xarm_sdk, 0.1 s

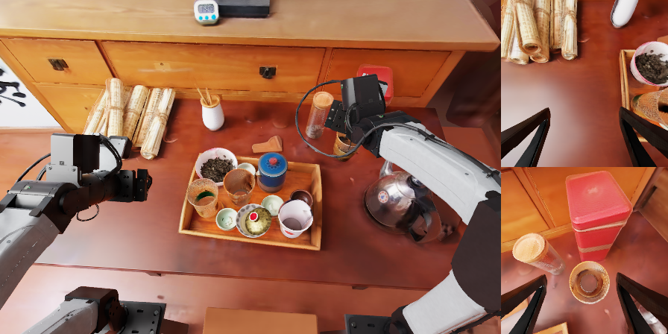R 474 -237 176, 73 -24 -64, -33 -94 -2, 88. L 279 302 156, 60 -2 -80, -3 -100 0, 88. Camera -17 -1 709, 53 4 -85, 5 -100 -1
right.set_servo_cartesian([473.8, -237.4, 175.9, -177.8, -50.4, -21.0])
right.set_gripper_position(762)
left.set_servo_cartesian([279.0, 301.7, 156.3, 179.7, -36.7, -1.5])
left.set_gripper_position(761)

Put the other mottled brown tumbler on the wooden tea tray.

right.set_servo_cartesian([477.2, -252.7, 151.5, -180.1, -49.8, -22.8])
right.set_gripper_position(759)
left.set_servo_cartesian([279.1, 301.7, 156.3, 179.7, -36.8, -1.5])
left.set_gripper_position(766)
